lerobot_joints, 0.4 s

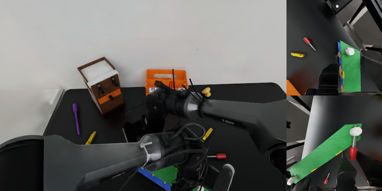R joints 51 116 -86 8 60 -65, 242 36 119, -10 13 -99, 94 35 -5, 29. L joints -66 110 -74 -14 50 68, 120 -83 122, -13 -20 -97, -77 63 -3, 67. Camera 27 36 628, 65 3 -76, -1 -100 -4
{"right_j1.pos": 51.1, "right_j2.pos": 116.4, "right_j3.pos": -86.5, "right_j4.pos": 8.4, "right_j5.pos": 60.1, "right_j6.pos": -64.6, "right_grip.pos": 30, "left_j1.pos": -65.6, "left_j2.pos": 109.9, "left_j3.pos": -74.3, "left_j4.pos": -14.4, "left_j5.pos": 50.3, "left_j6.pos": 68.4, "left_grip.pos": 68}

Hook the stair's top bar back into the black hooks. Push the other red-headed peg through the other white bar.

{"right_j1.pos": 41.7, "right_j2.pos": 109.0, "right_j3.pos": -81.0, "right_j4.pos": 8.9, "right_j5.pos": 59.9, "right_j6.pos": -70.1, "right_grip.pos": 30, "left_j1.pos": -63.9, "left_j2.pos": 106.5, "left_j3.pos": -76.6, "left_j4.pos": -15.0, "left_j5.pos": 57.3, "left_j6.pos": 60.0, "left_grip.pos": 68}
